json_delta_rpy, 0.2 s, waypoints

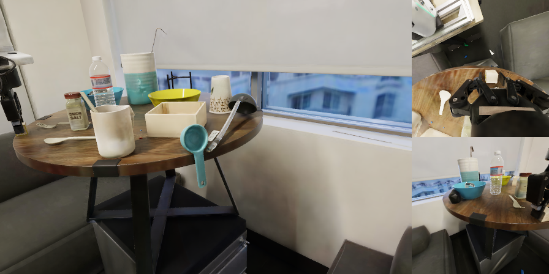R 310 224 20, 1 0 -100, 38 92 0, 53. Camera 62 -610 226, 76 55 -36, 57 -82 -5

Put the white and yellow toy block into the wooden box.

{"arm": {"position": {"x": 2.1, "y": 1.5, "z": -1.2}, "rotation": {"roll": 0.2, "pitch": 0.4, "yaw": -0.5}, "grip": 0.13}}
